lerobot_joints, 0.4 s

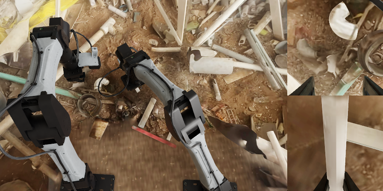R joints 37 143 127 -65 1 4, 416 83 20, 13 8 -99, 54 -84 0, 15. L joints 10 118 109 -77 4 83, 405 293 127, 7 -6 -100, -95 -30 -5, 59. Camera 49 17 801, 38 3 -93, 6 -100 -1
{"right_j1.pos": 37.0, "right_j2.pos": 143.4, "right_j3.pos": 127.0, "right_j4.pos": -65.0, "right_j5.pos": 0.8, "right_j6.pos": 4.3, "right_grip.pos": 16, "left_j1.pos": 10.5, "left_j2.pos": 117.6, "left_j3.pos": 108.6, "left_j4.pos": -77.4, "left_j5.pos": 4.2, "left_j6.pos": 83.1, "left_grip.pos": 60}

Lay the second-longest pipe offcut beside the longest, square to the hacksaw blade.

{"right_j1.pos": 37.2, "right_j2.pos": 136.4, "right_j3.pos": 127.8, "right_j4.pos": -72.9, "right_j5.pos": 0.4, "right_j6.pos": 9.7, "right_grip.pos": 0, "left_j1.pos": 10.5, "left_j2.pos": 117.6, "left_j3.pos": 108.6, "left_j4.pos": -77.4, "left_j5.pos": 4.2, "left_j6.pos": 83.1, "left_grip.pos": 60}
